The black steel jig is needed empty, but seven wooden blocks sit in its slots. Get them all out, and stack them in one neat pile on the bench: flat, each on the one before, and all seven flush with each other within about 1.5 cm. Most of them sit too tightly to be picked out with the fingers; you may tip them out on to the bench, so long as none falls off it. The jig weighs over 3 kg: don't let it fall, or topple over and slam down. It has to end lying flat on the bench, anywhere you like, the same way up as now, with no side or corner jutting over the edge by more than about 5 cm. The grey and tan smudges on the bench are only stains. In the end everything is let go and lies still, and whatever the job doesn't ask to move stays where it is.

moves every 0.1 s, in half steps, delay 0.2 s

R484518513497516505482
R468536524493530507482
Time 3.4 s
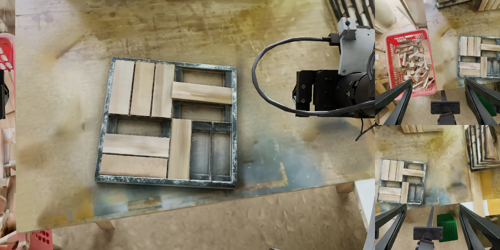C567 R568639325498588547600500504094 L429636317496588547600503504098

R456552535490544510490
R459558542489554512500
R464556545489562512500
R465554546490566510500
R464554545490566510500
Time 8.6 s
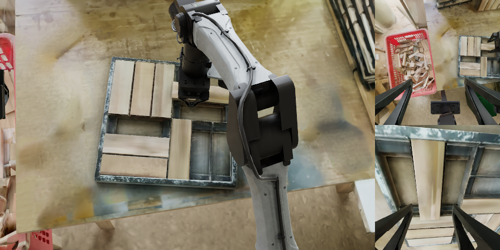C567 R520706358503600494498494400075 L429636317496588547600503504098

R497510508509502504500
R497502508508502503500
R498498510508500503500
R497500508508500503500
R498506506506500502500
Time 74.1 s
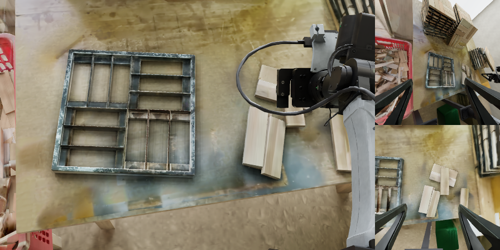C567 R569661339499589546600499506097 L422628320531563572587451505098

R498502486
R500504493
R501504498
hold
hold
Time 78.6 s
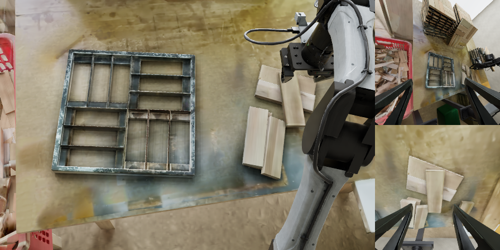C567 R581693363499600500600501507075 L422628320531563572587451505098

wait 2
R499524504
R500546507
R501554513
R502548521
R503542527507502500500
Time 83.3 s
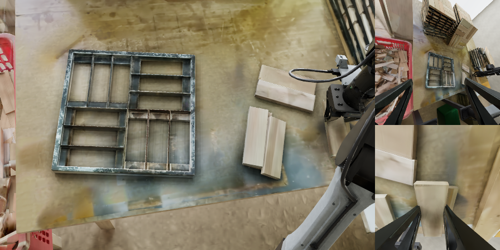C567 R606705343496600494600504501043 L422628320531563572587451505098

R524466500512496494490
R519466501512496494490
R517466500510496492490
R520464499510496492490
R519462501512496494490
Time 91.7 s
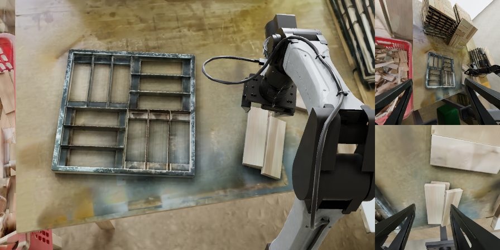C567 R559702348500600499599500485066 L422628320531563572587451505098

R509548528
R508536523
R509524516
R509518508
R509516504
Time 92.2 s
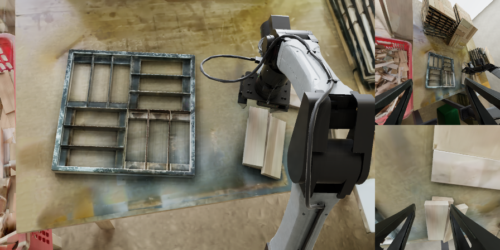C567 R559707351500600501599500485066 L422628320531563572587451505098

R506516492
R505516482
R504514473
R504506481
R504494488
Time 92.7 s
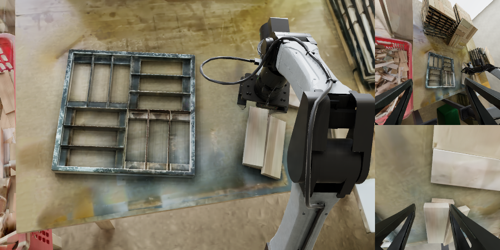C567 R559710349500600499599500485066 L422628320531563572587451505098

R502490487
R501490481
R501490481
R500490486
R501490491
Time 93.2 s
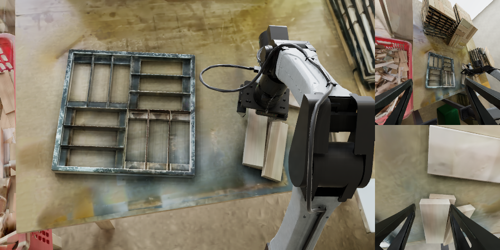C567 R559710346500600499599500485066 L422628320531563572587451505098

R502490497
R502490501
R502490501
R502490501
R502490501
R500490500
R500494500
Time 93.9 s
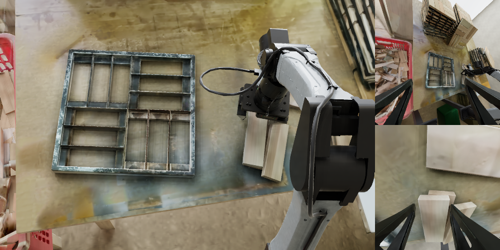C567 R559710345500600499599500485066 L422628320531563572587451505098

hold
hold
R501500498497498500460
R500500500497498500460
R500500500498498499460
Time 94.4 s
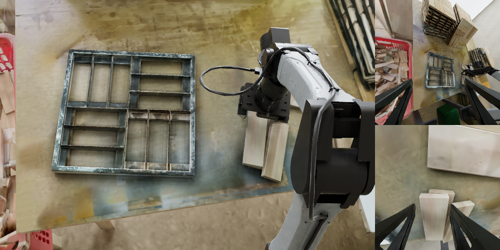C567 R559709345500600500599500486046 L422628320531563572587451505098

R500500500498500499460
R500500500498500499460
R501500498499500502460
hold
hold
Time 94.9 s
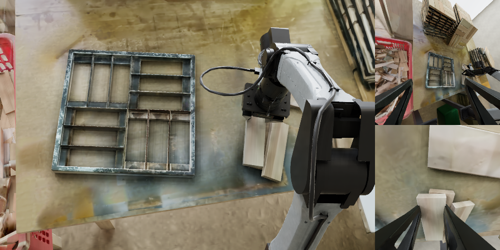C567 R559709345500600500599500486044 L422628320531563572587451505098

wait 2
R500454503
R500408503
R530416502500498500490
R559444492500496500490
R583482479496494499490
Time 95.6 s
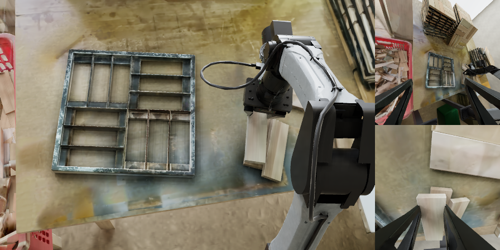C567 R561699348500600502599500487044 L422628320531563572587451505098

R590500480493490500490
R587498487497486500490
R584498495500484500490
R583494497500484500490
R582492498497484500490
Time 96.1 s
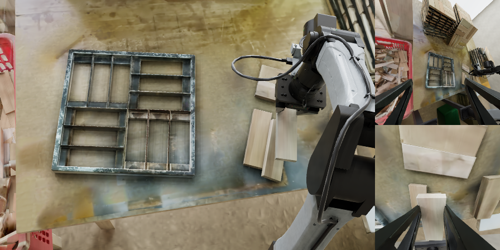C567 R578696345500600501599500489044 L422628320531563572587451505098

R580490497496484499490
R581498496494486501490
R580508490494486501490
R576516489493486503490
R553518491493488503490
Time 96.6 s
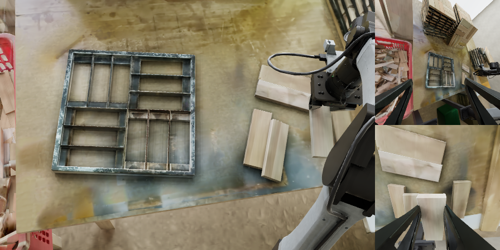C567 R596693346500600503600500494044 L422628320531563572587451505098

R541524494494488501490
R532526496494490501490
R531528497496492502490
R534528497497494500490
R529524496
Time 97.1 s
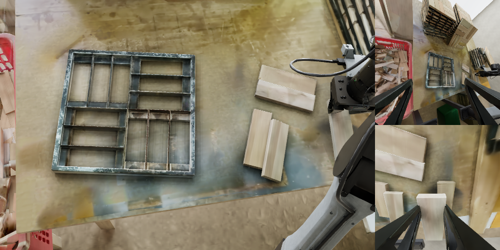C567 R605695345500600501600500499044 L422628320531563572587451505098

R525522503
R523520506
R523522506500496500490
R524522504
R522520503
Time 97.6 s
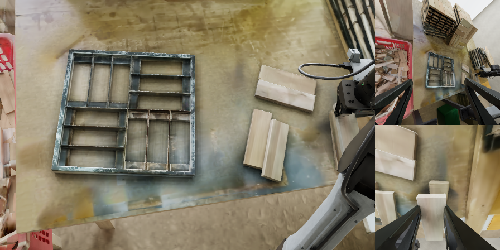C567 R609697344499600500600501502044 L422628320531563572587451505098

R517518504
R509516504
R507514505
R505514506
R505514506
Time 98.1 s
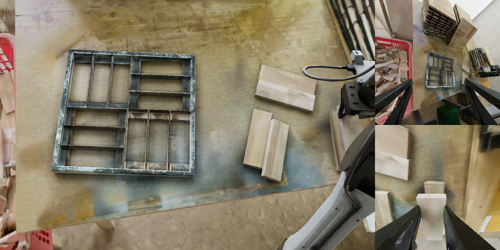C567 R611698344499600500600501502044 L422628320531563572587451505098

R507514505
R505512503
R503506502
hold
hold
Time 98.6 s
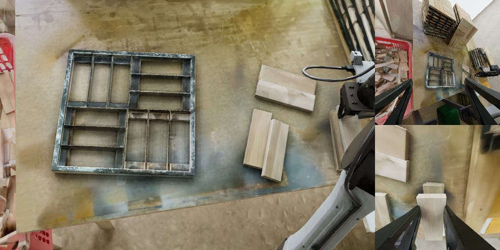C567 R612700344499600500600501502044 L422628320531563572587451505098

hold
R500510500
R500516503
R500522503
R498524499
R495524497
R495526494
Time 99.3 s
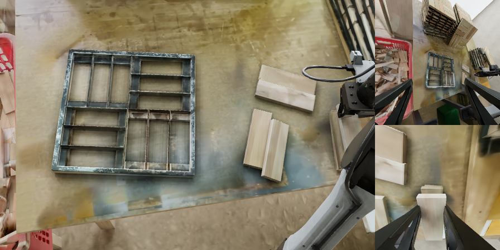C567 R613701346500600502600500502044 L422628320531563572587451505098

R494528491
R492524490
R492520490
R492514490
R492512490
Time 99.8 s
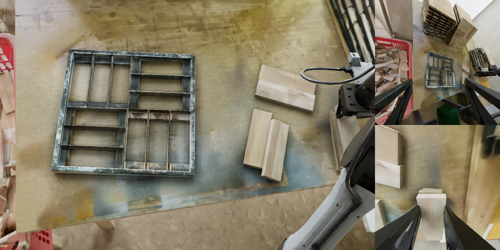C567 R613704346500600502600500502044 L422628320531563572587451505098

R492512490
R491512489494500501523
R492510490496500502523
R495506494497500500521
hold
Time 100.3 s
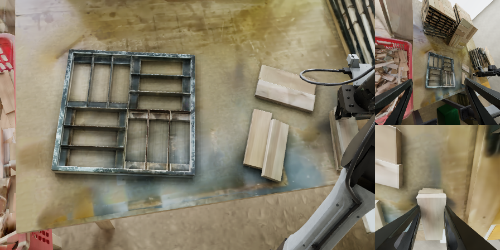C567 R612705345499600501600501502065 L422628320531563572587451505098

hold
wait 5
R500452500
R500406500
R472404491500504500500
R446424477500506500500
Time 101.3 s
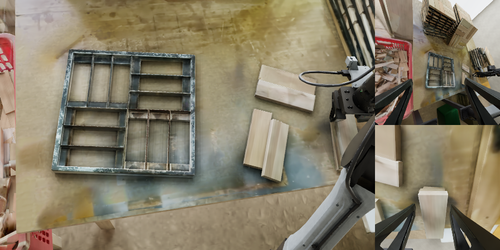C567 R612700346499600500600501502065 L422628320531563572587451505098

R428456460496508502500
R415470461499510502500
R419474466503512500500
R429474472504514498500
R432474482508514496500
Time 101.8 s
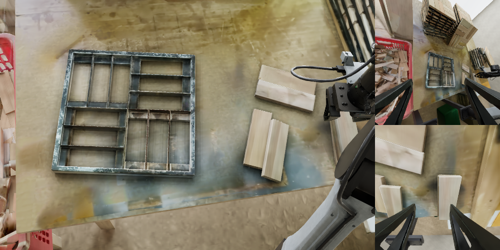C567 R600696338498600496600502499065 L422628320531563572587451505098

R431478484511514495500
R433482480508514496500
R430484481509514497500
R435486484509516497500
R437490483508516499500
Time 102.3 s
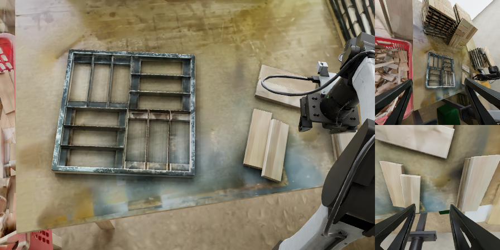C567 R585695332498600496600501494065 L422628320531563572587451505098

R459488493508512499500
R466486496509512497500
R471486497508510499500
R467486494508508499500
R471484497508508499500
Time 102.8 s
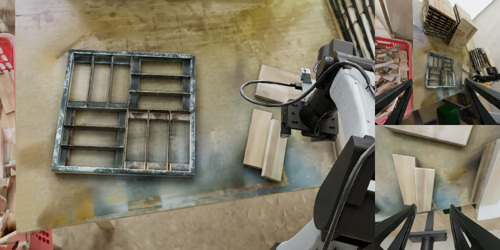C567 R575695328499600497599500488065 L422628320531563572587451505098

R475484497508508499500
R477484498507506500500
R478486500507506500500
R480486498506504499500
R480486498506504499500
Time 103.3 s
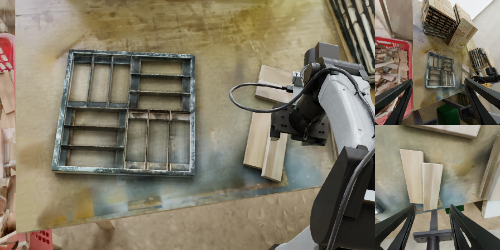C567 R571695326500600497599500486065 L422628320531563572587451505098

R483486500507504500500
R489486502507504500500
R493486503507502500500
R497484505507502500500
R495484504507500500500
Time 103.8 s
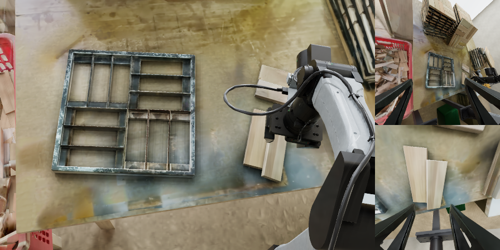C567 R569695325500600497599500484065 L422628320531563572587451505098

R495484504507500500500
R495488504
R498494503
hold
hold
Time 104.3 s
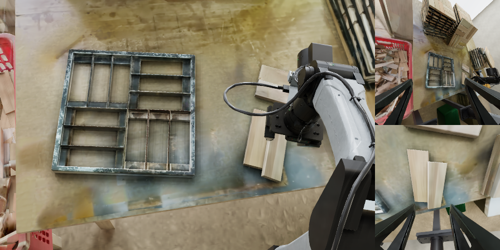C567 R568693326500600500599500484065 L422628320531563572587451505098

hold
R506520512501504516500
R513540524507506529500
R511540520505504528500
R512548521505502531500
R504544525509498533500
R503544527509498533500
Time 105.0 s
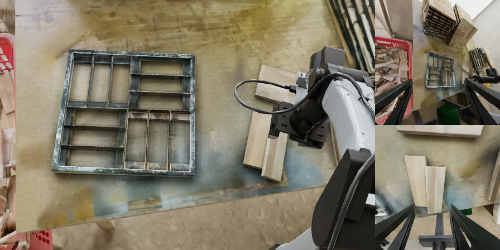C567 R571698328488599504597513479065 L422628320531563572587451505098

R503536519506498526500
R498522513505496518500
R494512508505494511500
R495508504501496508500
R498510499499496504500
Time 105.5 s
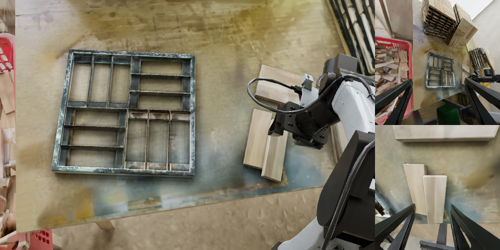C567 R571702331477597508595524479065 L422628320531563572587451505098

R498510499499496504500
R500510497
R497518498
R497524498
R494524501
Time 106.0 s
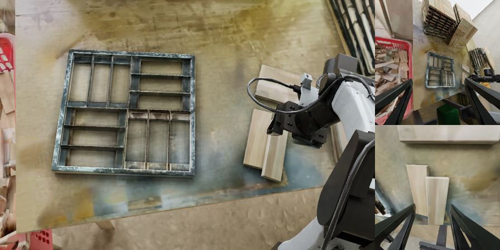C567 R571703332476597508595526480065 L422628320531563572587451505098

R496516502
R497514505
R497516505
R493518503
R493520503
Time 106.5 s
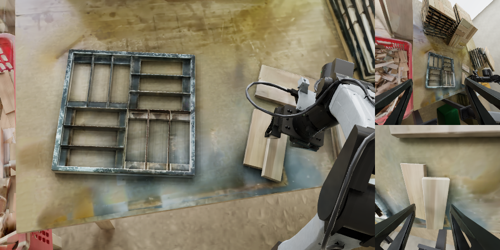C567 R571707331475597508595526480065 L422628320531563572587451505098

R495514504
R497508505
R495504504
R496502502
R494502501
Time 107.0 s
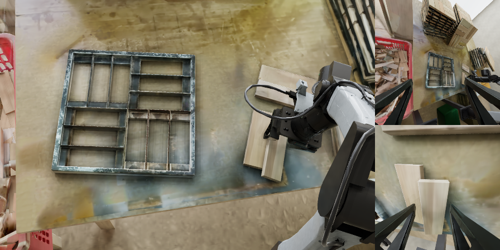C567 R571709332475597508595526481065 L422628320531563572587451505098

R496502499
R496502499
R496502499497502500460
R496502499499502502460
R497500500499502502460
R498500499500500500460
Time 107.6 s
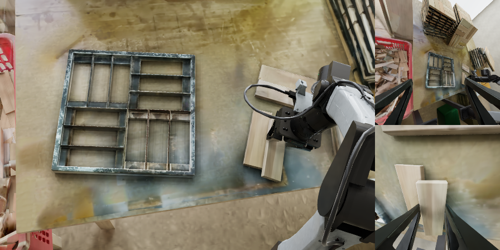C567 R570709332475596508594526480043 L422628320531563572587451505098

R498500499500500500460
R498500499500500500460
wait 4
R500454500
R500408500
R528402505499496494490
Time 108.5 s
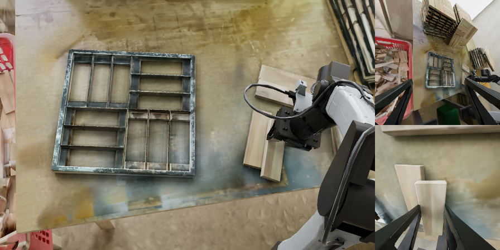C567 R570708331474596506594526479043 L422628320531563572587451505098

R560408515501492488490
R584434509499488484490
R572464494493488485490
R574472488490486486490
R577468490490482483490
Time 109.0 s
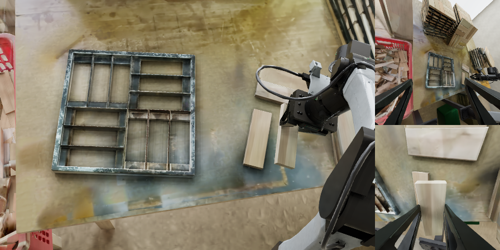C567 R578695336478597509596523483043 L422628320531563572587451505098

R592454501494482481490
R576462499495486482490
R578480493493484483490
R582494491490482483490
R596500499491482482490
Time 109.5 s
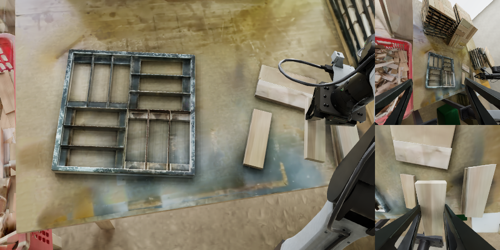C567 R589691338485599505598516489043 L422628320531563572587451505098

R587496497495486482490
R574500495497486483490
R561504496496486485490
R559508500498488486490
R558508501498490486490
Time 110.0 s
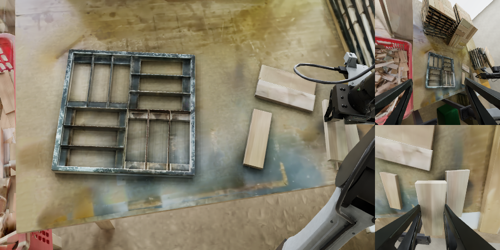C567 R601694338491600501600509497043 L422628320531563572587451505098

R554502503500492486490
R550498505502494487490
R548496504502494487490
R548496504502496487490
R547498503501496488490
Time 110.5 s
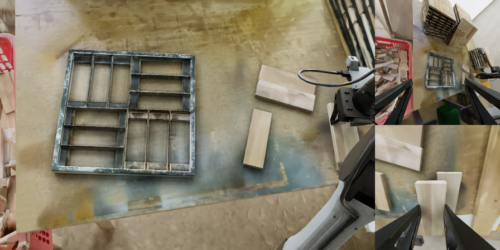C567 R605697339493600499600507500043 L422628320531563572587451505098

R547498503501496488490
R541496504502496490490
R535492502502496490490
R530488502501498491490
R530488499501498491490
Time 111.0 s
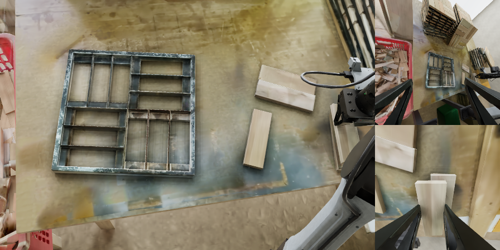C567 R608698339495600500600505502043 L422628320531563572587451505098

R528488498500498493490
R528488498500498493490
R524490500500500493490
R514496498
R503500495
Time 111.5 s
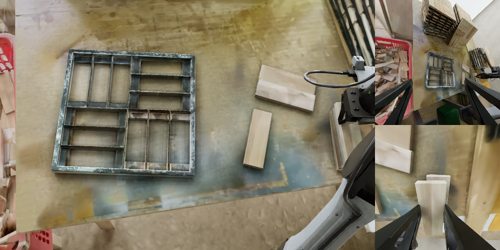C567 R612697340499600501600501502043 L422628320531563572587451505098

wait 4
R497508500
R499514502
R498520503
R499522504
R498524503
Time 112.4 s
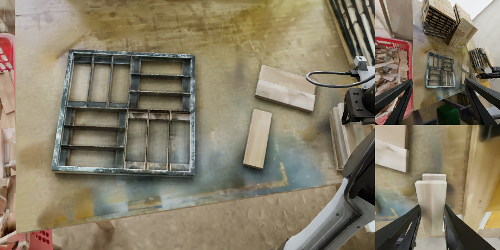C567 R612697339499600500600501503043 L422628320531563572587451505098

R497526500
R497526500
R497520500
R498514503
R499512502
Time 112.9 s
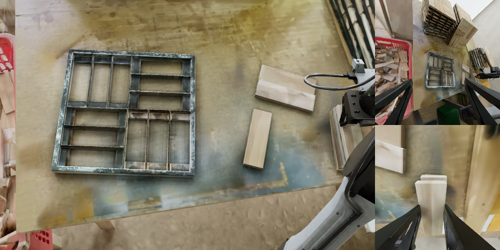C567 R612700340499600500600501503043 L422628320531563572587451505098

R497510500
R497510500500500500524
R497510500500500500524
R497508500500500500520
R497506500
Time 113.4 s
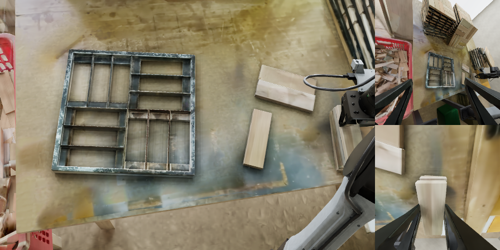C567 R612701340499600500600501503066 L422628320531563572587451505098

R497504500
hold
hold
hold
hold
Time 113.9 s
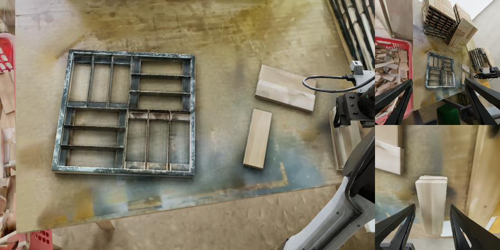C567 R612702340499600500600501503066 L422628320531563572587451505098

hold
R500454500
R500408500
R471408499500504500509
R439432494500508500509
R410462482496510502505
R399470484499512502500
R406470491503516500500
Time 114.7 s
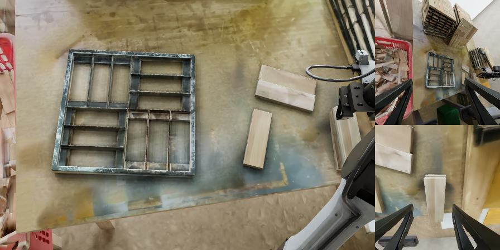C567 R606693340499600499600501501074 L422628320531563572587451505098

R416470495506518499500
R420474500507518497500
R416480502509518497500
R417482501509518497500
R417492503509520497500
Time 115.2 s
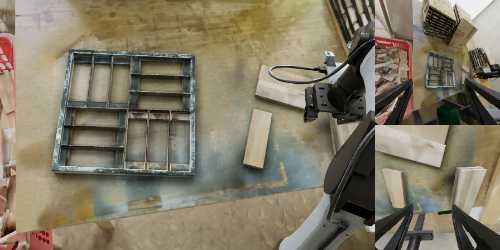C567 R588692337499600496600501495074 L422628320531563572587451505098

R422498507511520498500
R429506507511520498500
R451498507510516500500
R459490510511514498500
R462484513513512499500
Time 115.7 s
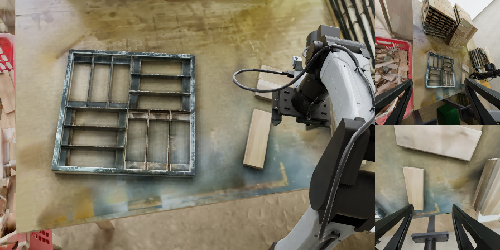C567 R571697335500600495599500488074 L422628320531563572587451505098

R460484509510510500500
R463482508510510500500
R471482507510510500500
R475482504509508501500
R477482506509506501500
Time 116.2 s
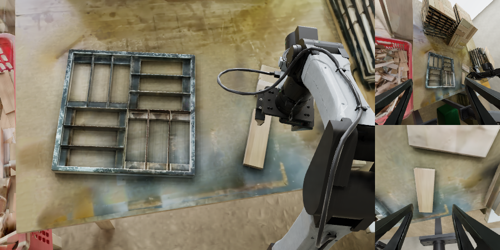C567 R565698336500600496599499483074 L422628320531563572587451505098

R477480506509506501500
R477482506509504501500
R478482504509504501500
R484480506509504501500
R488478506509504501500
